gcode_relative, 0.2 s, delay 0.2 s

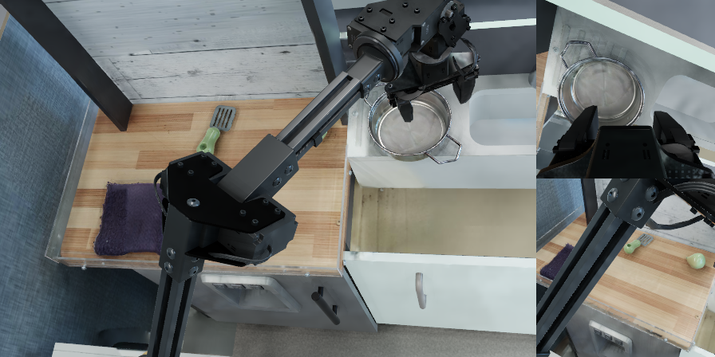R 368 -257 86, -1 1 -100, 35 -93 -1, 56. Camera -2 -274 686, 40 29 -87, 11 -96 -27

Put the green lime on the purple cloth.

G91 G1 X-18.0 Y16.4 Z0.4 A-0.1 B0.0 C7.7 S56.0
